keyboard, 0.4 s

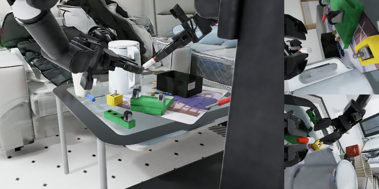R 57 215 1056, -78 52 -35, -24 27 93, 18. L -15 236 1004, 79 32 53, -49 -21 85, 36. Camera 387, 0 33 94, 100 0 0

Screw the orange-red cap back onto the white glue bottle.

R> d4 r27 w38 i4 l9 x18 L> a13 f1 s18 k9 q3 z20
